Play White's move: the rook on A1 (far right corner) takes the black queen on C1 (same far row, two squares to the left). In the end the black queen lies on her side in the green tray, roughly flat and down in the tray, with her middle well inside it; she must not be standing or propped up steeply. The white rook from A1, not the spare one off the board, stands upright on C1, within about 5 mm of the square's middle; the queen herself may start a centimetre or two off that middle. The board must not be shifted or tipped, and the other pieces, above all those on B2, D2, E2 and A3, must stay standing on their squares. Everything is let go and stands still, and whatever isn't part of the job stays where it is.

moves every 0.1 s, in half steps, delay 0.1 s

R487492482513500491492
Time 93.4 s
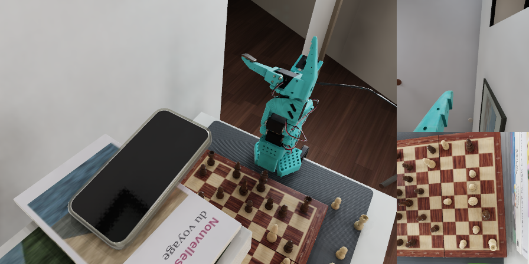C546 R542563369520406528419500559110

R477486468523502484492
R466486453532502477485
R458486442539502472490
R448494429545502467485
R440500420550502464490
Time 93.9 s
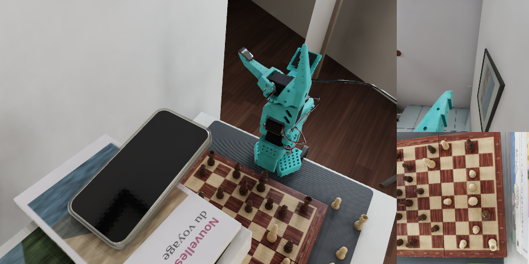C546 R535561359504400505420500560095

R431512412557502459485
R428522407559502455490
R424540405564502451485
R421554404565504450489
R423570410567504449485
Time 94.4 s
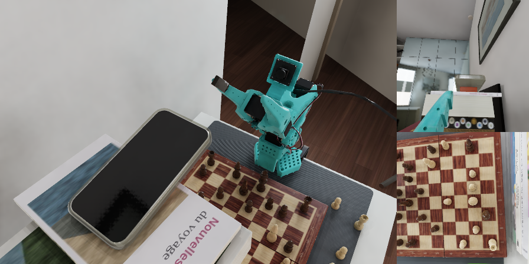C546 R515568333462423449421499561072

R425580416567504446490
R433590428567502446485
R440596437566504445490
R450596452566504445485
R459594463563504447490
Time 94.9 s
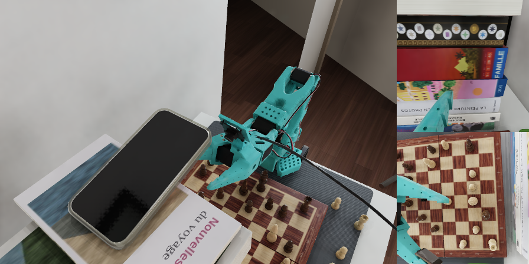C546 R497592314438493422422499563050

R469584478557504449485
R478578486557504449490
R486560495553504454488
R490552500548504458493
R495538506542504462500
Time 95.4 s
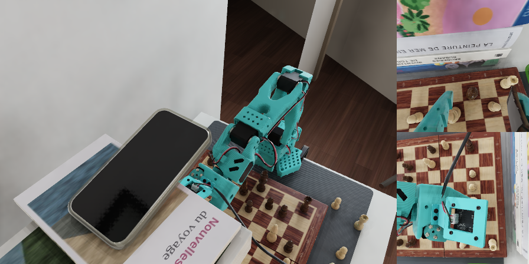C546 R492612311447556437424500565032

R499530508537504466500
R499516506530502473500
R499512506525502477500
R498502501512502489500
R496498498
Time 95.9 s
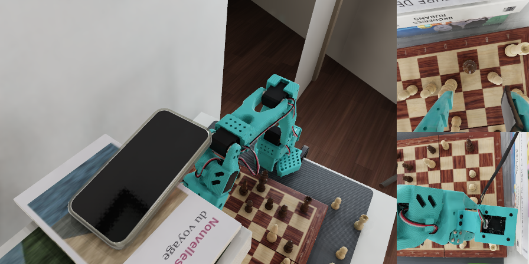C546 R492620313468587463426501567028

R498496497
R499496498
R499496498
R499496498
R499496498
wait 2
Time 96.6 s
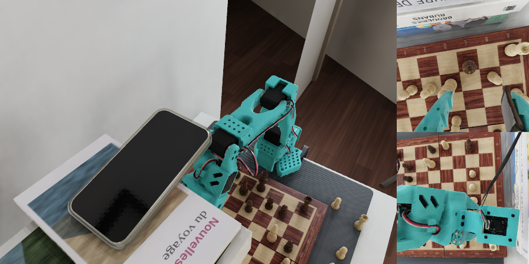C546 R492619313468587464426501567028

hold
R491516491
R484532482502500499500
R487546485505500496500
R490552490
R495540494
R500530500
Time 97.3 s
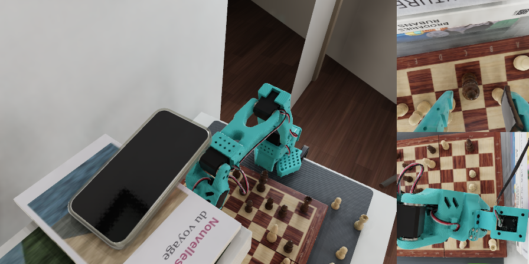C546 R490627310469588465426501567028

R500516500
R500508500
R500504500
R500504500
R500504500
hold
R501504502
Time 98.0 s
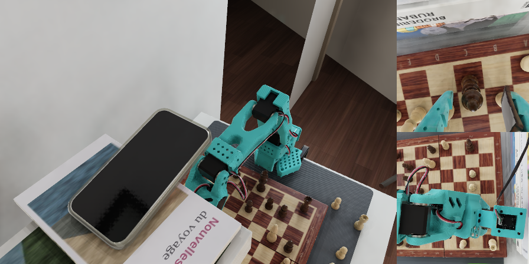C546 R490630310469588465426501567028

hold
hold
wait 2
R498500501
R497500502502502499500
R497500502502502499490
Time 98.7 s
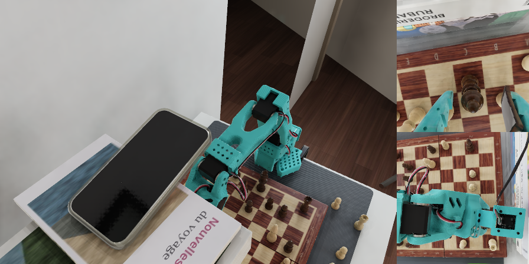C546 R490630310469589465426501567028

R497500502502502499490
R498498501500500500481
R501498502500500500486
R501500502500500500492
R498500501500500500493
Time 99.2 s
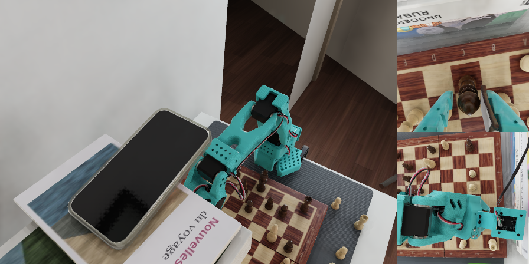C546 R489630310469589466426501568014

R500500500502500499493
R500476500497500502490
R500452500493500507490
R484432505483508515490
R464420509474516522490
R433450526466534525490
R409482538458544528490
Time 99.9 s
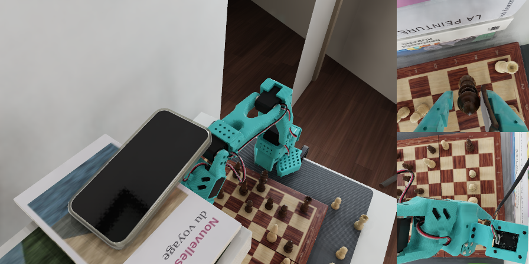C546 R484619312458580458432503573014

R404508555461548528490
R409516561463546527490
R422528559470538524490
R435544554475530520490
R462556533487518512490
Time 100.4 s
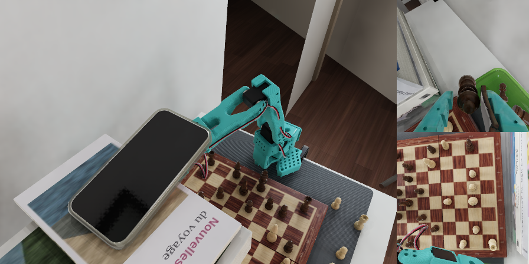C546 R461620325423549458461517591014

R483562517494508505490
R494548505
R497534502
R499514498
R499504498
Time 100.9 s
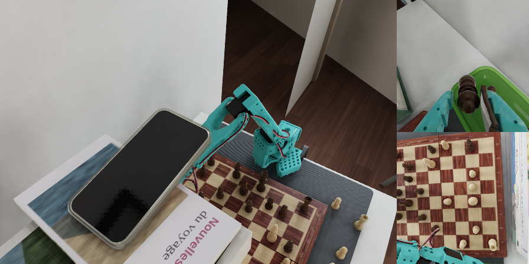C546 R458631328419544461467520592014

R497496500
hold
R497496500
hold
R497508500495502504490
R497518500490504503490
R498522501494502499490
R498516501
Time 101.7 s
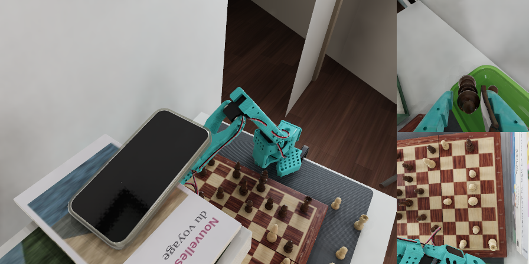C546 R457634328418542461468524592014

R497506500
hold
R500498500500500500514
R500498500500500500513
R500498500500500500510
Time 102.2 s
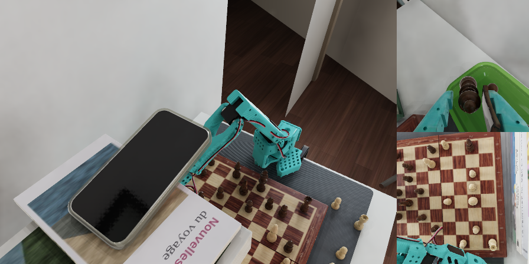C546 R457635328418542461468524592020

hold
hold
hold
hold
hold
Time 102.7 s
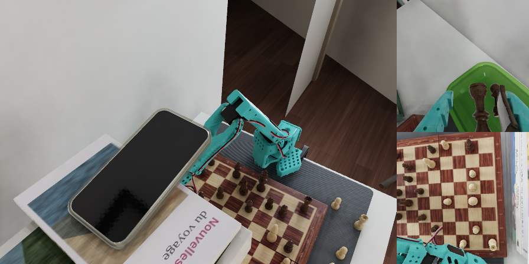C546 R457635328418542461468524592025

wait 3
R510488490503496493500
R523476481505492486500
R539458469507488475500
R552452460511486465500
R559456455515482462500
R560468457516482464500
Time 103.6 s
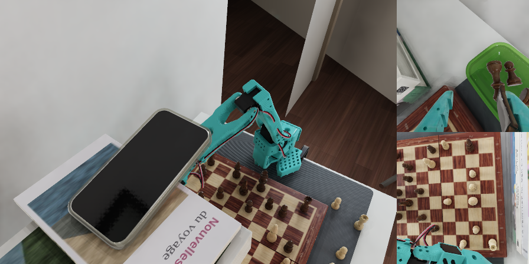C546 R465629324433564461469523592025

R556488465517486465500
R551500471518488470500
R536502479514490478500
R528504484510492483500
R516502491504496492500
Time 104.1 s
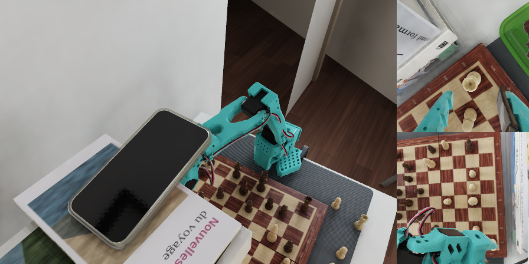C546 R477626318456583466466520592025

R507502493
R504502495
R504502495
R504500495
R504500495
R503502498
hold
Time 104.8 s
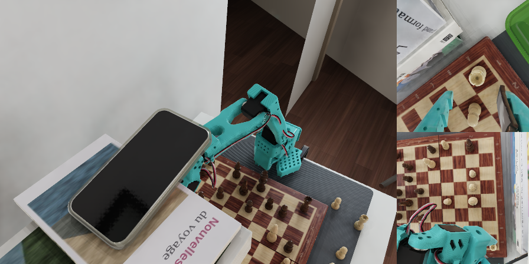C546 R478626317458584466465519592025

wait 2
R490508500500502500500
R480518502498504501500
R481526504
R488528504500504500500
R492522503
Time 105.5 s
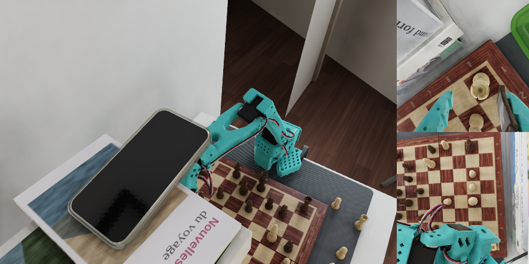C546 R476630316458584466465519592025

R494518505
R494510505
R496504505
R496502505
R496502505
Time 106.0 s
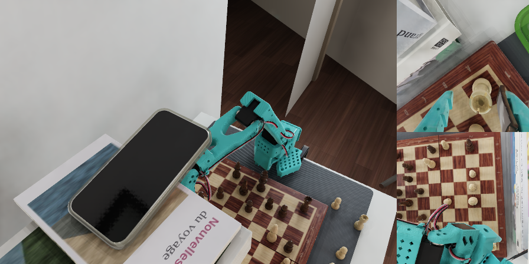C546 R476633316458585466465519592025

R496500505
R496500505
R498500504
R497500502
hold
hold
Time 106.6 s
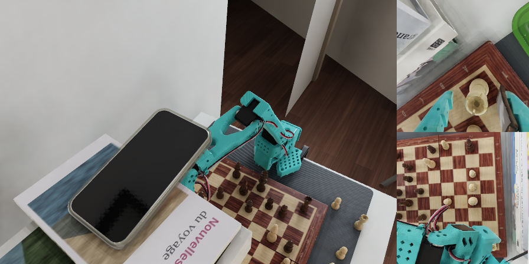C546 R475633316458585467466519592025

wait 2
R498500504
R496498505
R496500505500502500493
R500500503502502499493
R500500500502500499482
R500500500500500500486
R500500500500500500492
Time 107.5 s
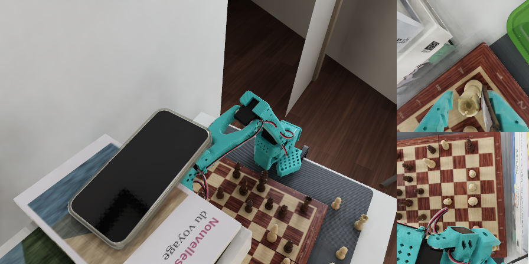C546 R475633317458584467467519592014

R500500500500500500492
R500500500500500500492
R508484494500496500490
R513468488500492503490
R534476475500484503490
R550488466498480504490
R559502465500478500490
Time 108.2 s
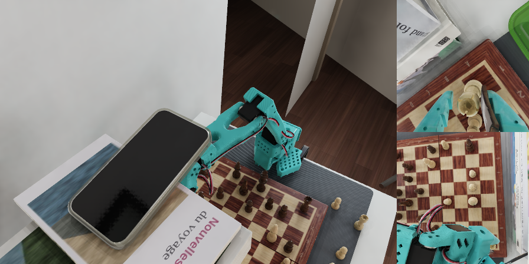C546 R478630316459585466464519591014

R551500471498480501490
R538496477500484503490
R532498482498486501490
R519498489498492501490
R510498493
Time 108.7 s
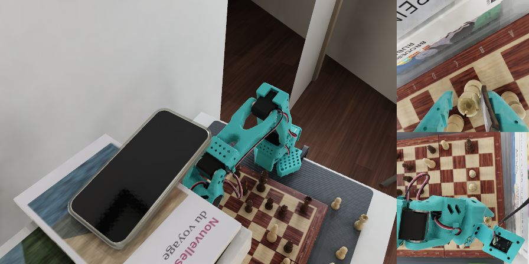C546 R488631311464585461452519586014

R504498495
R504498495
R504498495
R504498495
R502498496
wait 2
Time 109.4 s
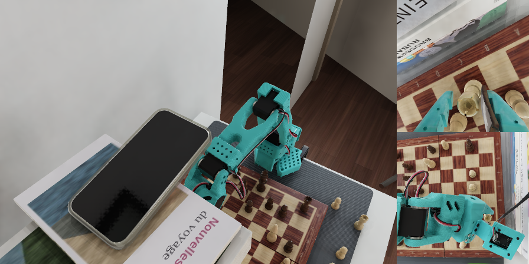C546 R488630310464585461451519585014

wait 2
R503508498502498499490
R505516496
R505520496
R504518499
R501516502
R501516502
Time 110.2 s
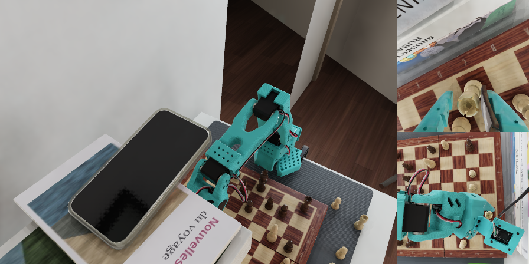C546 R489632309464584459450519584014

R501512502
R501508502
R501506502
R501506502
R501506502
R501506502
R501504502
R501504502
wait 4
R500502500502500499514
R500502500502500499508
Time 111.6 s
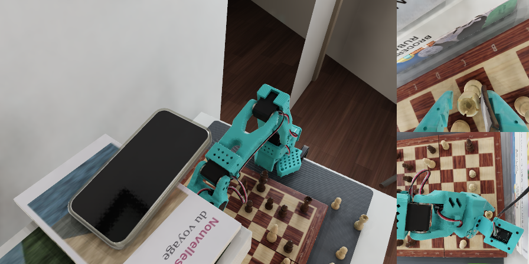C546 R489633309464584459450520584015

R500502500502500499506
R499492498
R499492498
R500496500
R500474500498498501500
R500450500498498504500
R510430510495500504500
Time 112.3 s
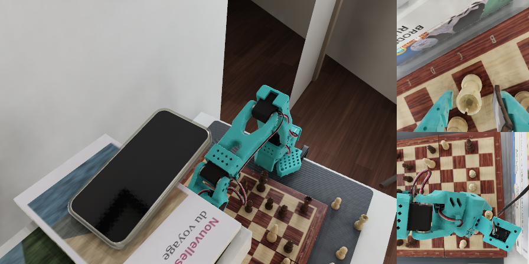C546 R490633310466586462450518585022

R522428524
R530444538
R536466550500502500500
R534478547
R526482536
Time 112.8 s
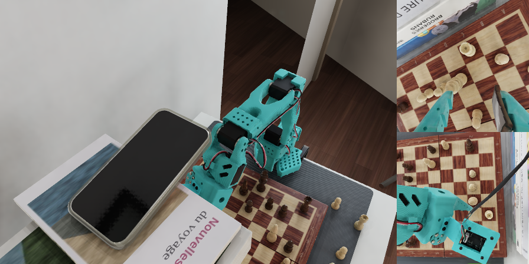C546 R497619317465585460450519585022

R512492521
R503496508
hold
hold
hold
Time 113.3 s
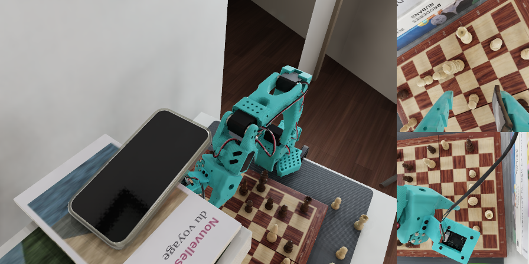C546 R499618321465585460450519585022

hold
hold
hold
hold
hold
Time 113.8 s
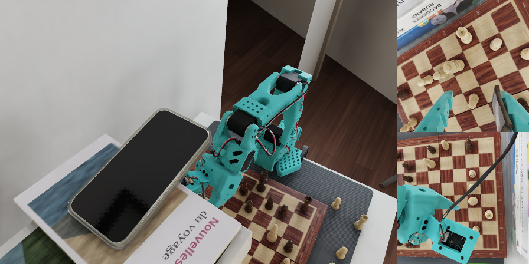C546 R499618321465585460450519585022

hold
hold
hold
hold
hold
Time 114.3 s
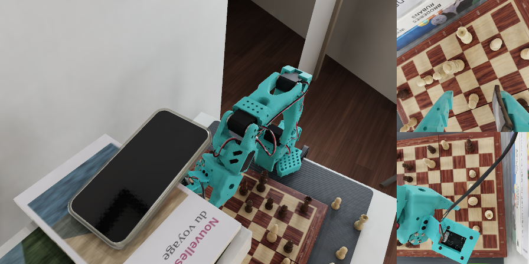C546 R499618321465585460450519585022

done
